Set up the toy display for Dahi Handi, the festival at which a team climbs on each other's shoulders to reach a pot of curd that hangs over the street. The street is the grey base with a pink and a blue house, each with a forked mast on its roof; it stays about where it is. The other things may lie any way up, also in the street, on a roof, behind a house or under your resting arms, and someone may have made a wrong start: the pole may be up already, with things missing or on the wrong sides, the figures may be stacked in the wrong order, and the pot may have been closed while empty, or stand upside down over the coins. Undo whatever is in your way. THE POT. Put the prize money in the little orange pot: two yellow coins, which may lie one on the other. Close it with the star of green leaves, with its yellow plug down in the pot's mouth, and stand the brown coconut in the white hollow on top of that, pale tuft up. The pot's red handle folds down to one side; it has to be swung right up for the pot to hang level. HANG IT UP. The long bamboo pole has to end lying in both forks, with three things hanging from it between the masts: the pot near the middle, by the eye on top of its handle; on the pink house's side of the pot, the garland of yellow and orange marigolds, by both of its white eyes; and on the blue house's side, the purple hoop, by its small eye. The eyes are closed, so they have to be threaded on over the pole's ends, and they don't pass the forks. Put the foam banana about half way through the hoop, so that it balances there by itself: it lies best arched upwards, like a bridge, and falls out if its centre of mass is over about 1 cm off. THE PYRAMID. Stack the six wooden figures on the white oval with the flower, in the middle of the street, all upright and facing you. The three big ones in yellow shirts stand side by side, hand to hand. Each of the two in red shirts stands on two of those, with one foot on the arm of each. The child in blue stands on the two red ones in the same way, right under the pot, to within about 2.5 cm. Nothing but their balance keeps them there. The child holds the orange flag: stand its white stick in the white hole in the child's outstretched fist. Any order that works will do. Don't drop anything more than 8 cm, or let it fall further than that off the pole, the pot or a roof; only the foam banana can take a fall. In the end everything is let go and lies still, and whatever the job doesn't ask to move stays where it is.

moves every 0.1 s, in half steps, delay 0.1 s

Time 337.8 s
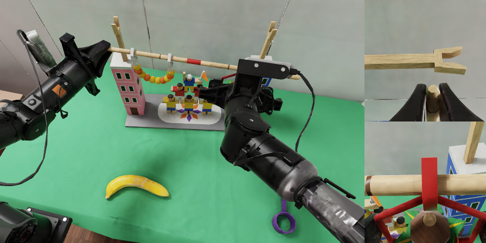C559 R524608344516551584598504479078 L458598361550503587502400502010

R436498514
R437498512
R441498511
R461498507
R468500505
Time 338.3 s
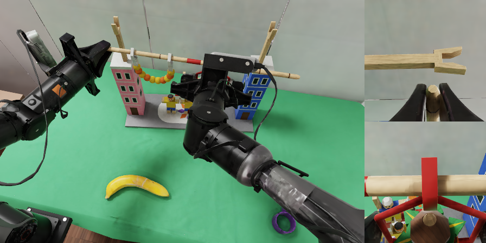C559 R510608347516551585598503479078 L457598361550503587502400502010

R472500504
R472502504
R474502504
R480504502
R484502502
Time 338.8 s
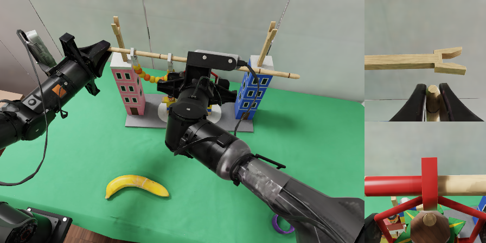C559 R505608349517550585598503479078 L457598361550503587502400502010

R486502501
R486504501
R485504499
R485504499
R491504498
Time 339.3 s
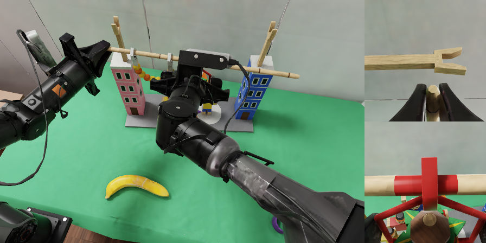C559 R501609349517550585598503479078 L457598361550503587502400502010

R498504498
R500504498
R500504498
R502504498
R501504496
R501504496
R502504498
hold
